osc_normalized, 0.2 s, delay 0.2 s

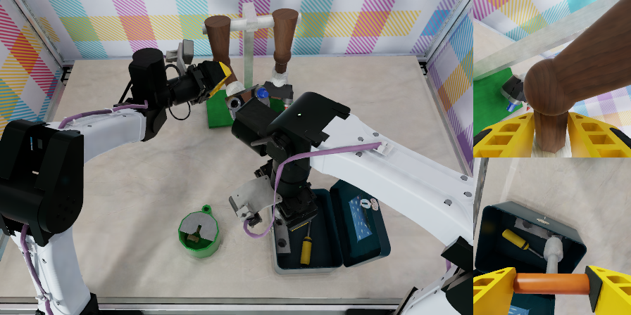R 210 -75 152, -4 1 -100, 89 46 -3, 64. L 511 40 180, 52 -84 -16, -26 -33 91, 30. Camera 1 -3 701, 49 2 -87, 0 -100 -2

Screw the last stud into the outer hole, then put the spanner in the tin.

[0.000, 0.000, -0.003, -0.003, 0.003, 0.000, -0.34, 0.000, 0.000, 0.000, 0.000, 0.000, 0.000, 1.00]
